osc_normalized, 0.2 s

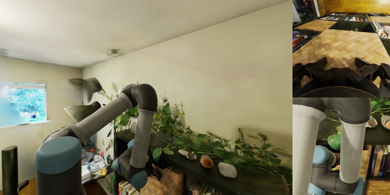R 503 12 -153, 44 -24 -86, 1 97 -26, 85. Camera -78 -440 413, 73 69 -5, 69 -72 3

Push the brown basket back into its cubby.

[-0.018, 0.003, -0.020, 0.002, 0.008, 0.002, -0.99]
